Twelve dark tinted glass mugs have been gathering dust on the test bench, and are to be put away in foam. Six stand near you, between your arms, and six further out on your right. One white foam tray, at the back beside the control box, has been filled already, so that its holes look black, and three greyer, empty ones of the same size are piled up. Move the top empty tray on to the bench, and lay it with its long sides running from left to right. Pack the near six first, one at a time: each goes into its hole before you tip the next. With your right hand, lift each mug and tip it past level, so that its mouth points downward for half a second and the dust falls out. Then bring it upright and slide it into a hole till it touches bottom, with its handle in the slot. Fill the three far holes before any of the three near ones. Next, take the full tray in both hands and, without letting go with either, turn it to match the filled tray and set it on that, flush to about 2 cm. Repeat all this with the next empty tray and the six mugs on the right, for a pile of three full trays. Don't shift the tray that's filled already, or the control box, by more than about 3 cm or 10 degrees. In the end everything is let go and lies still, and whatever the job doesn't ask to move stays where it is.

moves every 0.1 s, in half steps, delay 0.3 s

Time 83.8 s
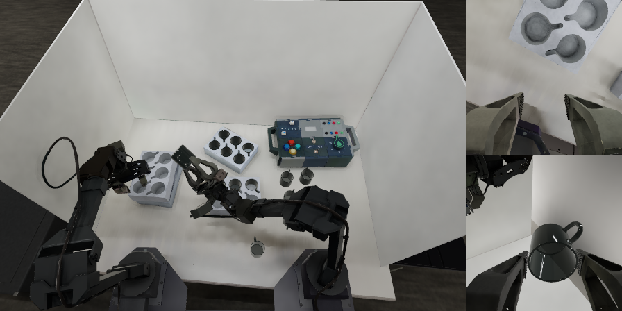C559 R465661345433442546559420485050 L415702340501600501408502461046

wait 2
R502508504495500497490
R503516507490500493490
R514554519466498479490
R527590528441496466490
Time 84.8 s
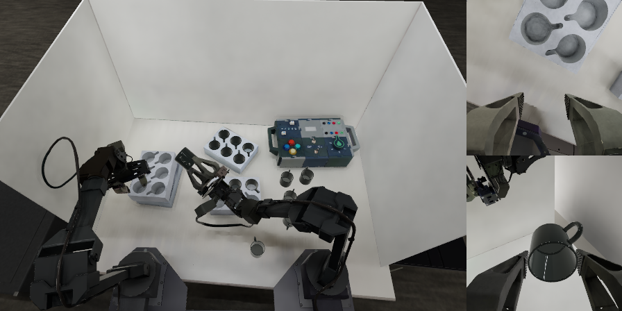C559 R467672349425464556548413508050 L415702340501600501408502461046

R651668475395532452490
R668664461396540450490
R662638445405542454490
R655616434418540458490
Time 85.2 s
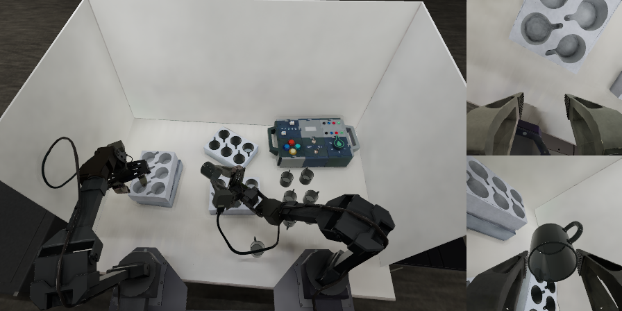C559 R485700352429526565527424559050 L415702340501600501408502461046

R612584451440528468490
R573564468458518476490
R539544486475508483490
R521536498485502487490
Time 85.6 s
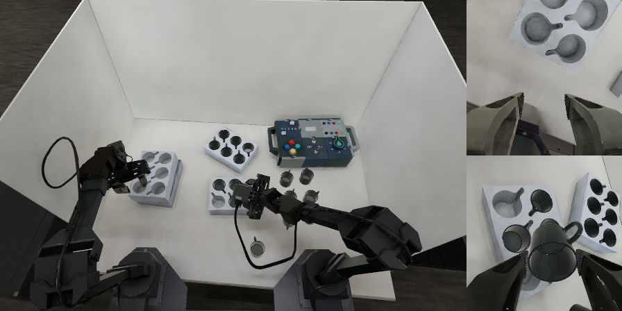C559 R514724345460577549530460587050 L415702340501600501408502461046

R508522503491500492490
R504512501496500495490
R502508497
R501506496
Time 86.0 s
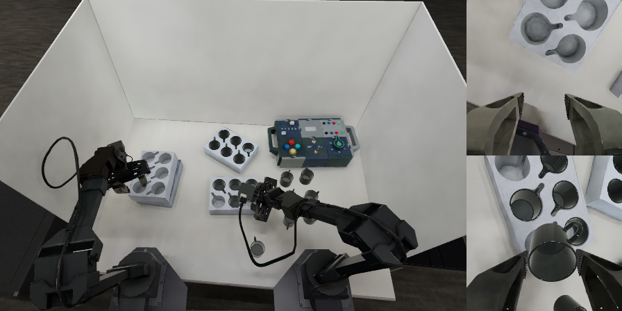C559 R519729344467584542532468589050 L415702340501600501408502461046

R501504498
R499504497
R501504496
hold
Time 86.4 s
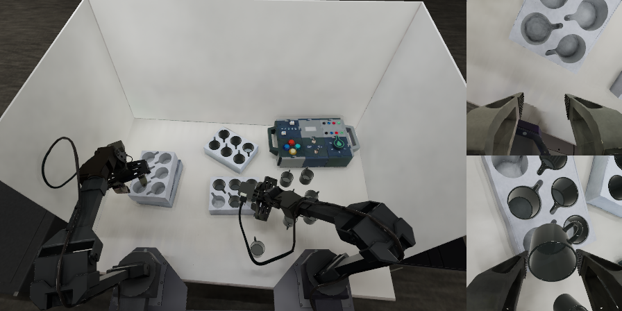C559 R519730344468585542532468589050 L415702340501600501408502461046

hold
hold
R496508495497498498490
R493514493493498495490
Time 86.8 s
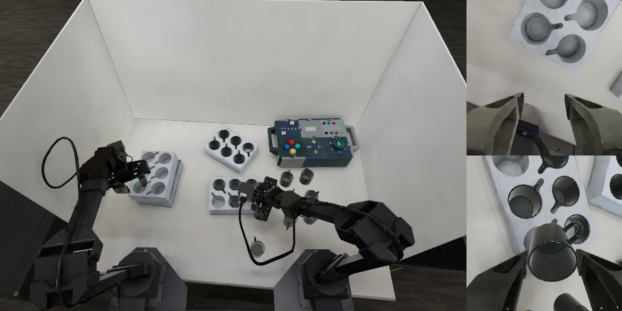C559 R519730344468585541531468589050 L415702340501600501408502461046

R492516494493498495490
R492516497493500495490
R497514501493500495490
R498510503493500495490
R501508503492500494490
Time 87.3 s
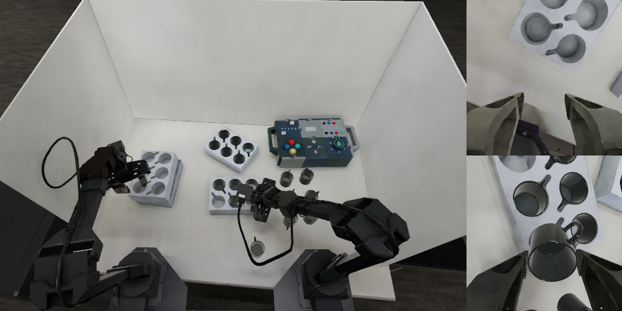C559 R519733343470588538530471591050 L415702340501600501408502461046

R502506504492500494490
R506506499490500493490
R507504497488502492490
R505504496487502491490
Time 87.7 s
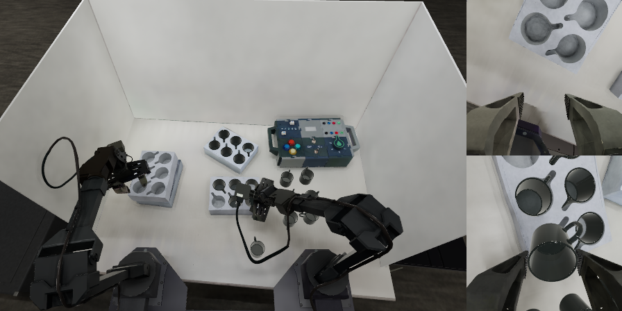C559 R518735343473590534528474592050 L415702340501600501408502461046

R505504496487502491490
R506506495484502491490
R506504495482502490490
R505506496482502487490
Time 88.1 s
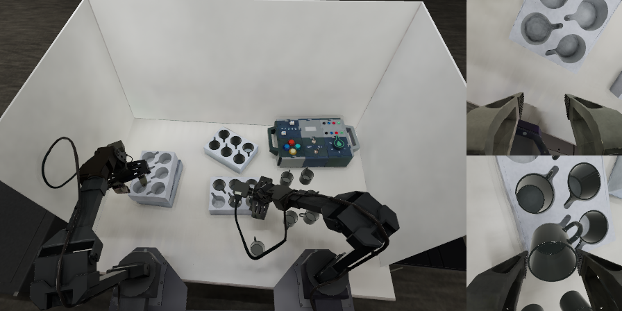C559 R518735343478594527527479594050 L415702340501600501408502461046

R505506496480500486490
R505508496480500486490
R505508496479500485490
R503510495479500485490
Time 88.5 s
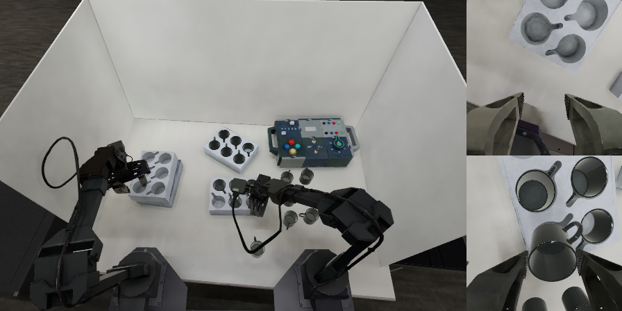C559 R518736343483596520527485595050 L415702340501600501408502461046

R502512497480500486490
R502516497482502487490
R501518498485502490490
R500518500490502493490
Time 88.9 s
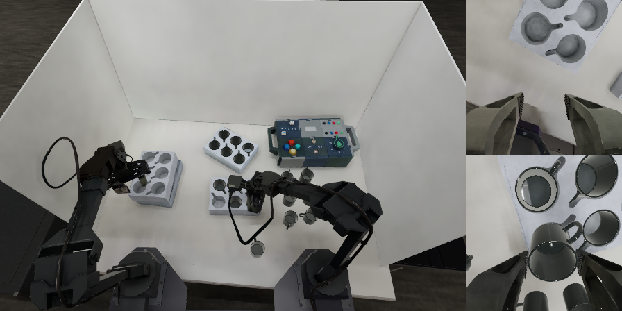C559 R518737344491599508525494597050 L415702340501600501408502461046

R501520498493500495490
R499518502
R497518505
R497518508
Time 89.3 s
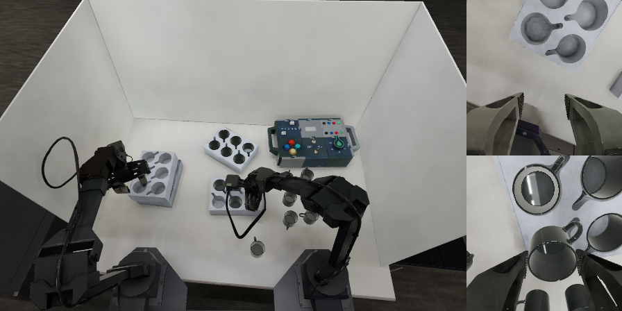C559 R517740345495600502525499597050 L415702340501600501408502461046

R496516509
R496506509
R497500508
R497500508
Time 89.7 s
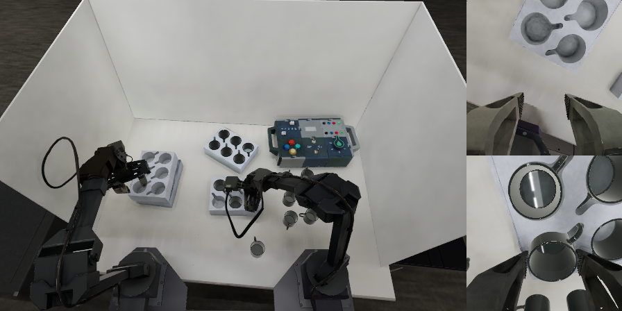C559 R517744345497600500525501597050 L415702340501600501408502461046

R497500508
R497498508
R498498506
R498498506
R497498508
R498498506
R498498506
R497498508
R498498506
R497498508
R498498506502502501514
R498498506502502501507
R497498508
R498500510
